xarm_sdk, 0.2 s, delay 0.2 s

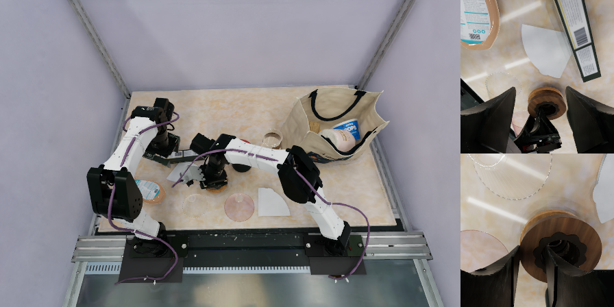R 217 110 57, -18 35 -92, 92 39 -4, 31. L 287 269 146, 9 21 -97, 95 -32 1, 64. Camera -172 16 942, 51 4 -86, 0 -100 -4
right.set_servo_cartesian([217.3, 110.3, 57.2, -177.6, -23.0, 111.8])
right.set_gripper_position(307)
left.set_servo_cartesian([287.2, 269.2, 146.3, 179.2, -13.4, 71.5])
left.set_gripper_position(621)

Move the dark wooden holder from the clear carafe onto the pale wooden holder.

right.set_servo_cartesian([214.1, 107.1, 59.0, -176.6, -22.6, 111.4])
right.set_gripper_position(0)
left.set_servo_cartesian([287.3, 269.0, 146.2, 179.2, -13.3, 71.5])
left.set_gripper_position(626)
